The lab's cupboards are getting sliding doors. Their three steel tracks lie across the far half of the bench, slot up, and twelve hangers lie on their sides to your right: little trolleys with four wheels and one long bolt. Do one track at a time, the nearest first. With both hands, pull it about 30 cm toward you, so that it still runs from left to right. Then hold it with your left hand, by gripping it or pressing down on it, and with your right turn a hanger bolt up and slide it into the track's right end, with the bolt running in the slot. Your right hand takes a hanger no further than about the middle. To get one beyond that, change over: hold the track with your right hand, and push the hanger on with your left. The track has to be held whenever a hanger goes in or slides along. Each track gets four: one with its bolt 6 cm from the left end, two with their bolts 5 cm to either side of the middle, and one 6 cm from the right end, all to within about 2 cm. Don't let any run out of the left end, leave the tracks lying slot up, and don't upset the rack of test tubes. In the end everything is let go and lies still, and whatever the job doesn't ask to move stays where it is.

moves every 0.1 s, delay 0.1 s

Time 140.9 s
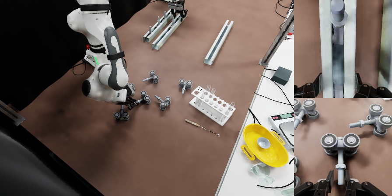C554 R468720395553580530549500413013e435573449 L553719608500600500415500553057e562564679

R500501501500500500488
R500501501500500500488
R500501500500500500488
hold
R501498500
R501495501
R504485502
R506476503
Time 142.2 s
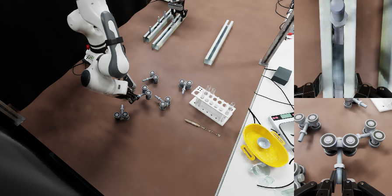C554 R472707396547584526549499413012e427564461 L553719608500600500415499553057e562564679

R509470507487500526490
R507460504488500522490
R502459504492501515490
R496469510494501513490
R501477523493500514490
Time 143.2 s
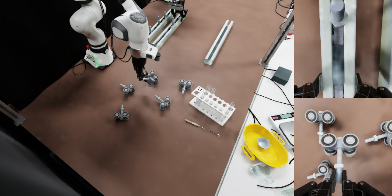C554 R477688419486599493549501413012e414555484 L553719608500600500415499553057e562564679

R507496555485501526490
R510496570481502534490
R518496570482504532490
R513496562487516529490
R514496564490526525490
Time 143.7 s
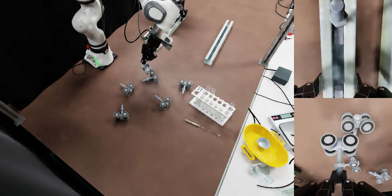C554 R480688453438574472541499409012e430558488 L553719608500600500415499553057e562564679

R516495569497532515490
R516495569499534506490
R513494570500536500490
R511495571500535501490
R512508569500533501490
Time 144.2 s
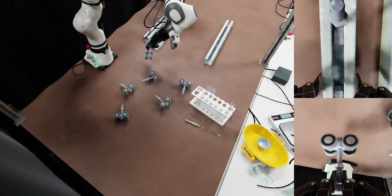C554 R487687490425564516479500402012e449566486 L553719608500600500415499553057e562564679

R512519566500532501490
R507529544500522500490
R503531525500512500490
R502521507499504500490
R502511503
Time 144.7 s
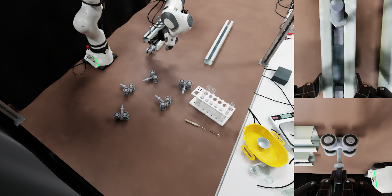C554 R490701510435564541447500415012e452569487 L553719608500600500415499553057e562564679

hold
hold
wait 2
R500499500
R501501501501500501490
R502503504
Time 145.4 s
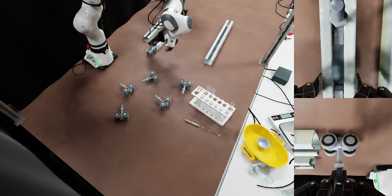C554 R491701510434564540448500415012e454570486 L553719608500600500415499553057e562564679

R504504506502499500490
R504503506
R503501505
R504501506
R506501509
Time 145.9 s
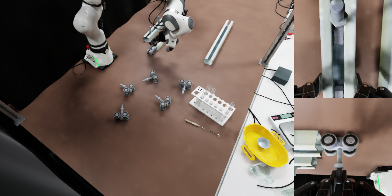C554 R492702513434563541449501414012e456571487 L553719608500600500415499553057e562564679

R506501509
R504500506
R502500502
hold
hold
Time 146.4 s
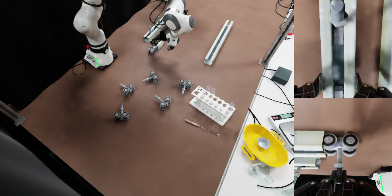C554 R493702515434563541449501414012e457572487 L553719608500600500415499553057e562564679

hold
R501500503
R502500504
R506500510
R510500515501501500490
R512500519
R512500519
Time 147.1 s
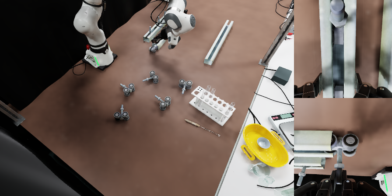C554 R497702520434563542448502415012e458573488 L553719608500600500415499553057e562564679

R511500517
R511500517
R507500511500500500522
R504499506500500500522
R502504503500501500522
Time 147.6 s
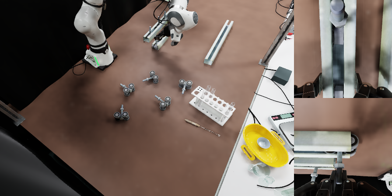C554 R501702527434563542448502415022e461576490 L553719608500600500415499553057e562564679

R502511503500501500512
R501516505
R502516506
R509509514499500497500
R515504522497500495500
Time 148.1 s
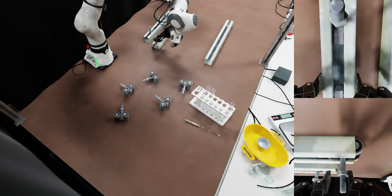C554 R502707530435563542447502415034e464578492 L553719608500600500415499553057e562564679

R524502537495500492500
R528502545493500491500
R531503548493500491500
R531503546493500491500
R531505544493500491500
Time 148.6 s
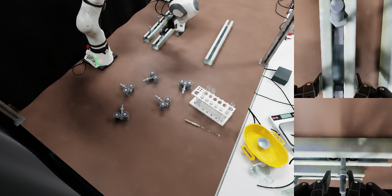C554 R516706552445576534448501415034e464579500 L553719608500600500415499553057e562564679

R530504544493500491500
R525503536494500493500
R520504526496501494500
R511504510498501497500
R504503502
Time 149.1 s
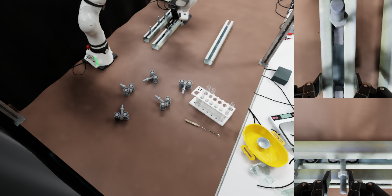C554 R527707569455584528447500415034e467583508 L553719608500600500415499553057e562564679

R501502499
R501502500
R501502500
R501503500
R501502500
hold
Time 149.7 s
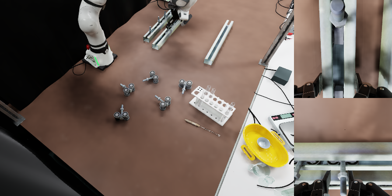C554 R527708568454585528447500415034e467583508 L553719608500600500415499553057e562564679

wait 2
R500492499
R499483499
R498467497
R496458496
R493472478
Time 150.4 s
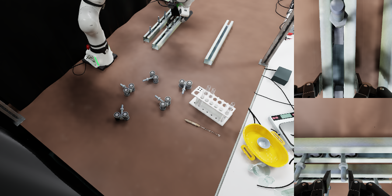C554 R527695567455585527447500415034e462578506 L553719608500600500415499553057e562564679

R490490463501502501500
R486504442501504501500
R484501434501504500500
R482497431501504499500
R482498432501504500500
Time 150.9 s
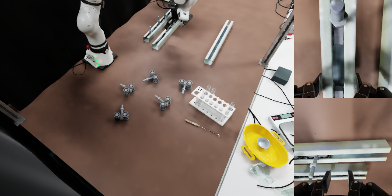C554 R522694539456585530443499418034e455570498 L553719608500600500415499553057e562564679

R483501432501504500500
R484500432500504500500
R483499431500503500500
R482499432500503500500
R483500431497503496500
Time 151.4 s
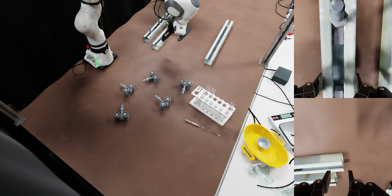C554 R515694502459585533436499423034e445564489 L553719608500600500415499553057e562564679

R484500431494503492500
R483499433489502487500
R482500432486502484500
R482501431483501482500
R482502431483500482500
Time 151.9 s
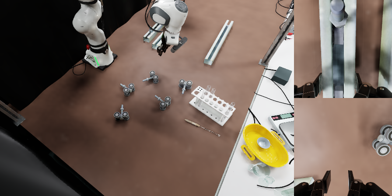C554 R508694465483597516433500426034e431558486 L553719608500600500415500553057e562564679

R483502431484499482500
R483502430484499483500
R483502430484500483500
R484504431483500482500
R484515431483499482500
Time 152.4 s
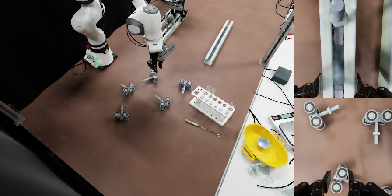C554 R502694428516598486433500426034e421556481 L553719608500600500415500553057e562564679

R483526431484499483500
R489534446488500487500
R495534456490500488500e532526442
R494526471494500491500e521521456
R497517492498500497500
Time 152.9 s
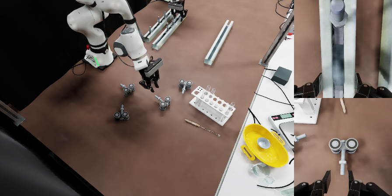C554 R495709402536587467433500426034e431562468 L553719608500600500415500553057e562564679

R506496505
R501495502
R495503500
R497502499
hold
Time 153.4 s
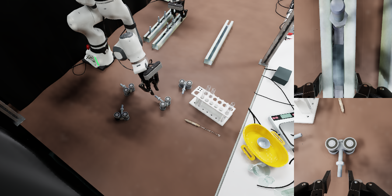C554 R497707403536587467433500426034e434565463 L553719608500600500415500553057e562564679

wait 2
R500505499
R501510499
R505524496
R508534493
R507529493500500500466
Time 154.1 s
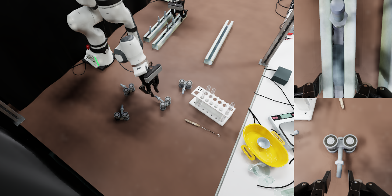C554 R498716403536588468433500426034e438568460 L553719608500600500415499553057e562564679

R505516494500500500466
R501502497500500500470
R500500500500500500480
R500500500500500500488
R500500500500500500488
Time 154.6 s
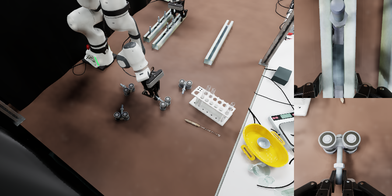C554 R499720401536588468433500426012e442572456 L553719608500600500415499553057e562564679

R500498500500500500488
R501495499
R503485498
R505475496
R506470495
R505472495
R505480496504500504490
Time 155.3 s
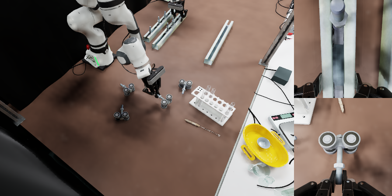C554 R501710399536588468433500426012e436567460 L553719608500600500415499553057e562564679

R505484496508500508490
R507479493513500514490
R505480492510500511490
R506477494512500514490
R505485500509500509490
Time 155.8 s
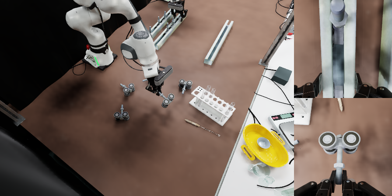C554 R503702397517597484433499426012e427562463 L553719608500600500415499553057e562564679

R506473499510500509490
R504465495508500508490
R499467511510500511490
R502473524510500511490
R496490552516500517490
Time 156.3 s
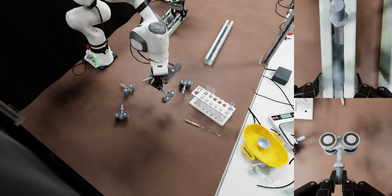C554 R503689402498600502433500426012e429562464 L553719608500600500415499553057e562564679

R493495566521500523490
R495495572524501526490
R497496569524501526490
R494496569524500526490
R495495569524500526490
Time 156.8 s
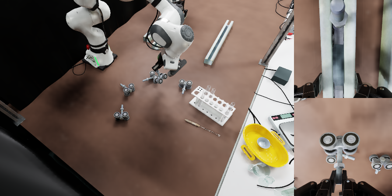C554 R498688439455580540433500425012e439569460 L553719608500600500415499553057e562564679

R495494570520500523490
R495495570518500520490e528521496
R495496570509498510490e515501514
R495495571503495504490
R493496572499493500490
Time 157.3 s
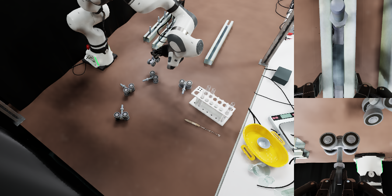C554 R495688475434553554437500423012e451578457 L553719608500600500415499553057e562564679

R490496573500493501490
R493510568500493500490
R493518564500493500490
R495527544500496500490
R498532524500498501490
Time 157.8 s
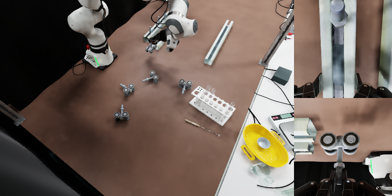C554 R490694510428553544448500415012e454575467 L553719608500600500415499553057e562564679

R500523504
R500512499
hold
R501497500
R500497500
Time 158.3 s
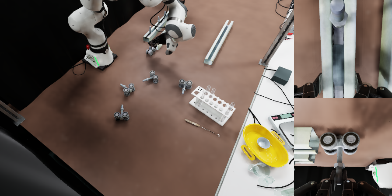C554 R490701510428553545448500415012e458579466 L553719608500600500415499553057e562564679

R500498500
R499497500
R499498500
R500498500
hold
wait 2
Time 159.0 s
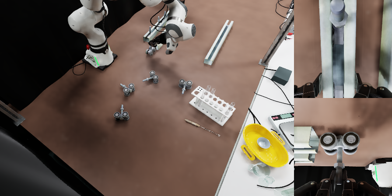C554 R490700510427552544448500415012e458579467 L553719608500600500415499553057e562564679

hold
R501500502
R502501503499501500490
R504504506498501500490
R505506508497500499490
R505505507
R504503504
